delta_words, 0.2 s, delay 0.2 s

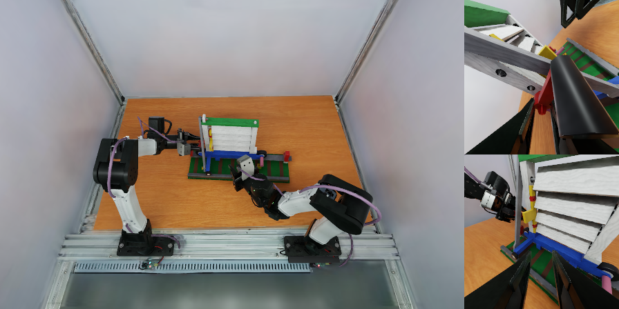R 12 807 444, -52 20 83, 85 -1 53, 31. L -131 820 562, 97 19 15, -5 76 -65, 22. Camera 944, 0 85 52, 100 0 0

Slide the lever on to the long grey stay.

R right 0 open 1 L left 14 down 3 away 1 tipnear 1 ccw 2 tipleft 1 close 12
